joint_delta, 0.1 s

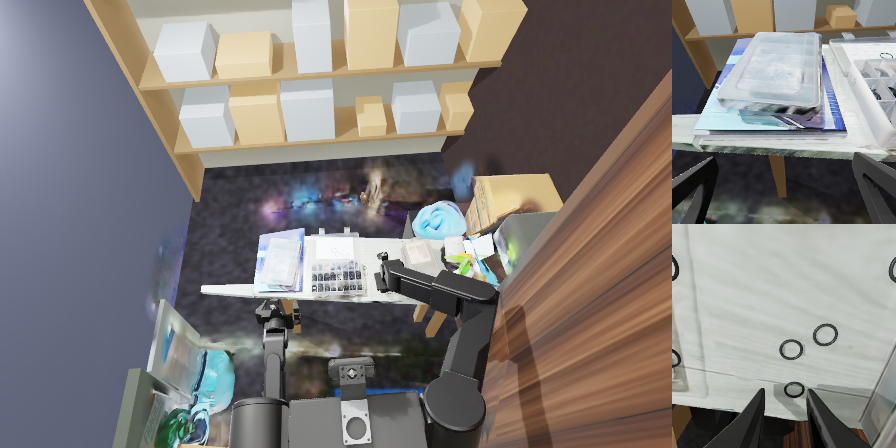R joints -63 29 92 -80 -90 -48 63, 474 -175 20, 0 0 -100, 7 -100 0, 29. L joints -5 -5 0 104 4 0 -32, 440 216 60, 92 -2 -39, -3 -100 -1, 99. Camera -86 23 1335, 55 -2 -83, -8 -100 -3

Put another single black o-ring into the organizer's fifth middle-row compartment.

R501500500500501501499502
